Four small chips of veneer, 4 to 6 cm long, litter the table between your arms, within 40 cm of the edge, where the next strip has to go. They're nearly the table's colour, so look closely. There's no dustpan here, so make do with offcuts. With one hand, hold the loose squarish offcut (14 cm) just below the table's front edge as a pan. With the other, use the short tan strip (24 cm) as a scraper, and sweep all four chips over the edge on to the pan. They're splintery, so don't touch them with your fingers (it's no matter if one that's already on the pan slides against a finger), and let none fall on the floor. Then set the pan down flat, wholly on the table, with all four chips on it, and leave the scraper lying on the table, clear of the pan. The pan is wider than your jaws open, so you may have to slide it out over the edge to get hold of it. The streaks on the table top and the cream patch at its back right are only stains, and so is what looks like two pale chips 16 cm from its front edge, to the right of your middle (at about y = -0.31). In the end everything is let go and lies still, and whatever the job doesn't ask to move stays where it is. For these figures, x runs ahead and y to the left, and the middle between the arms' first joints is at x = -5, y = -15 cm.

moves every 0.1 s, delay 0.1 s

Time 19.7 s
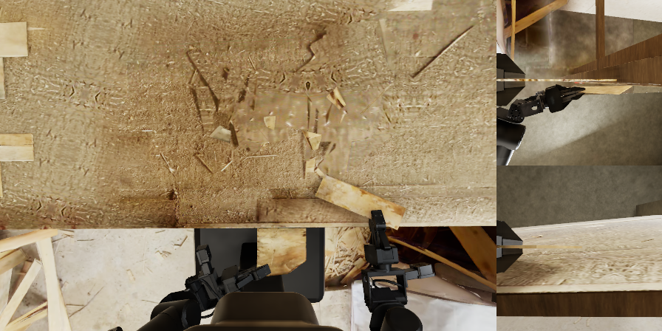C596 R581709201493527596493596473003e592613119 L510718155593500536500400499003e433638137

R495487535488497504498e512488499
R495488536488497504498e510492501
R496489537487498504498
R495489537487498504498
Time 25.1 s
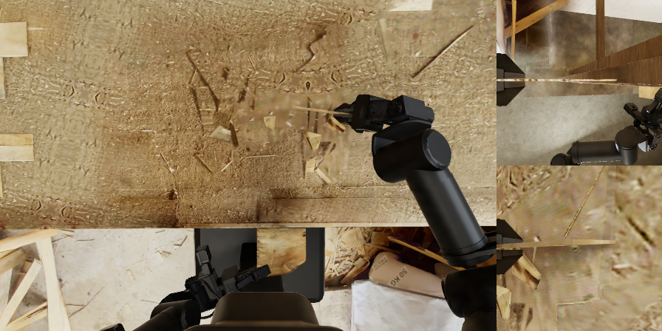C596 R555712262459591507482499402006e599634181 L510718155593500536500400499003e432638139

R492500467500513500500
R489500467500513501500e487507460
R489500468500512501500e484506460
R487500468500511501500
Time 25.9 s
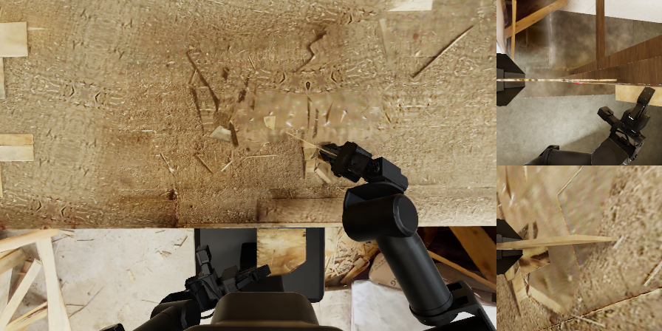C596 R547712238463591520451500413006e591636153 L510718155593500536500400499003e432638139

R483500470499504500500
R482499471
R481499470
R482500471500499501500
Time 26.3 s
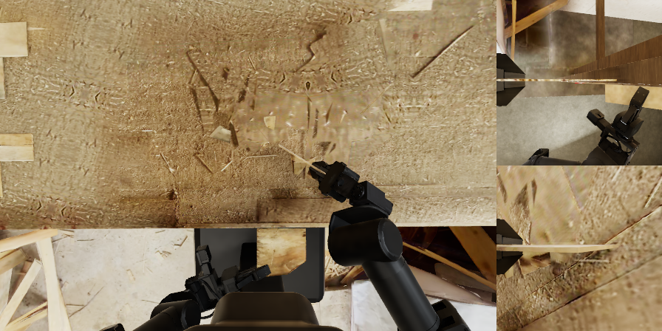C596 R540712227465591522447500415006e587635144 L510718155593500536500400499003e432638139

R485500473500497501500
R490500481
R492499485500497500500
R493499487500496500500
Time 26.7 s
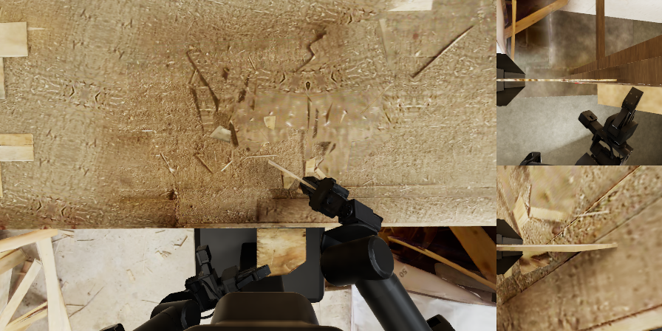C596 R535712218463591521450499413006e586632138 L510718155593500536500400499003e432638139

R493499487500496500500
R495499490500497500500
R496499492500497500500
R498500495
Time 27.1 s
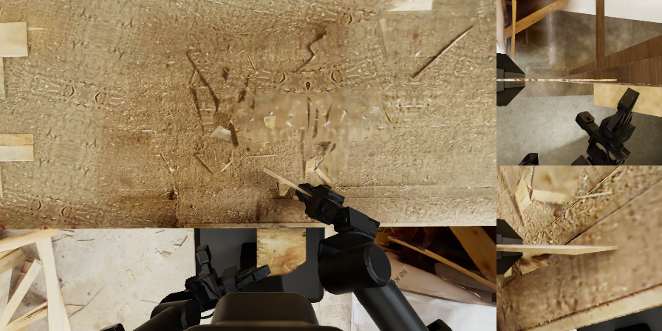C596 R532712213462591518454499411006e587631136 L510718155593500536500400499003e432638139

R498500495501498500500e498498495
R497499495501498500500e498498495
R497500493500498500500
R497500493500497500500
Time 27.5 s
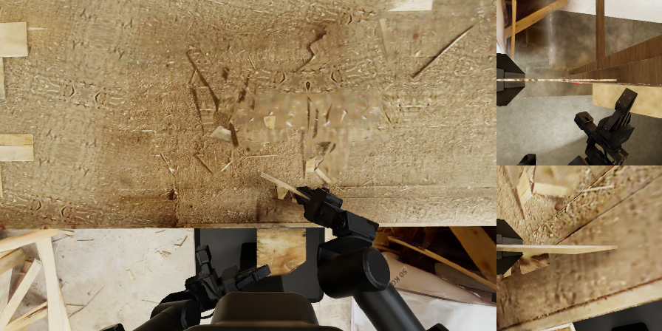C596 R531712211462591518457499410006e587630135 L510718155593500536500400499003e432638139

R499500496
R500499499
hold
hold
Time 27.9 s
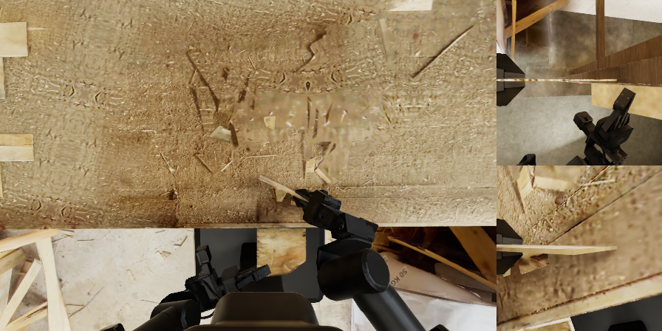C596 R530712210461591517459499409006e588630135 L510718155593500536500400499003e432638139

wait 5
R498500496500498500500 L501500500
R497500492500495500500 L502500500
R494500485499490500500 L503500500
R493500480500486500500 L504500500
R493500478500484500500 L503500500
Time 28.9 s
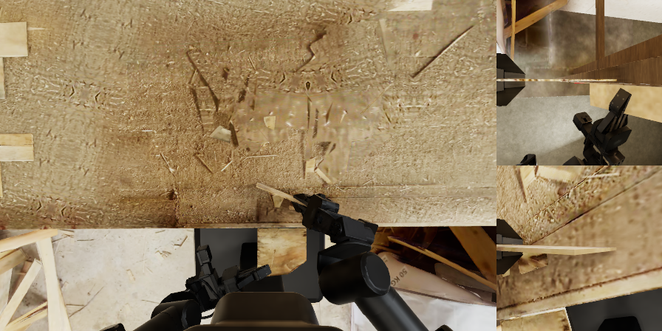C596 R529711206460591513468499405006e591628135 L511718155593500536500400499003e432638139

R495500476500484500500
R496500477500484500500
R498500476500484500500
R499500478500487500500
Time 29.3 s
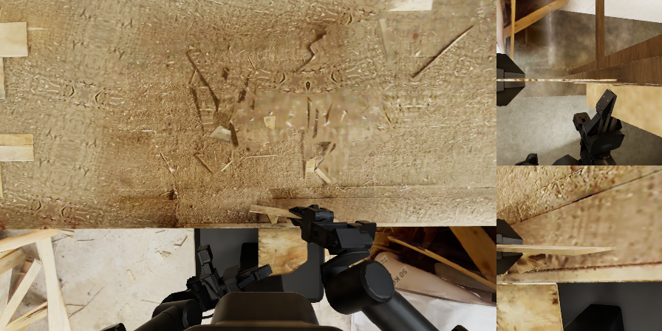C596 R527711196458591503490499400006e598625137 L511718155593500536500400499003e432638139

R500500480500491500500e507493497
R499500482500495500494e502493492
R500501483499499500494
R500500486
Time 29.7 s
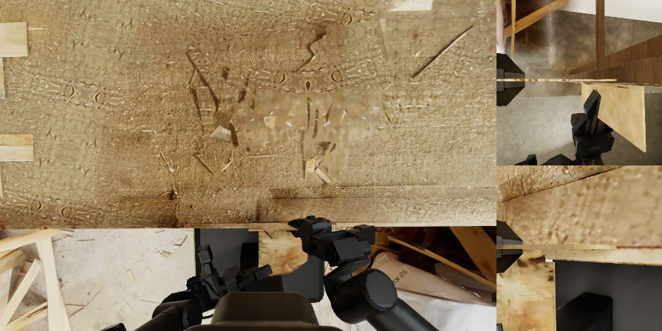C596 R527711189458591499501499400003e601622136 L511718155593500536500400499003e432638139

R500500485
R500498487
R500495489
R500489500
